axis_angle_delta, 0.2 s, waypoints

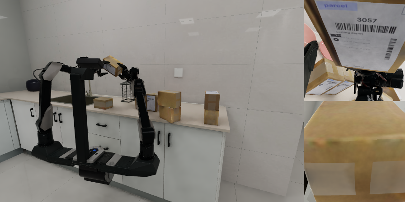R 467 24 356, 22 84 50, 54 32 -78, 97. L 426 100 362, 81 -58 11, -43 -45 79, 105. Camera -737 -523 371, 95 20 -22, 21 -98 0

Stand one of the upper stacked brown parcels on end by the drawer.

right rotation: -0.01 -0.61 0.79 0.1; gripper: 6.2
left position: 0.8 0.1 -0.6; rotation: -0.45 -0.65 -0.61 2.5; gripper: 10.6
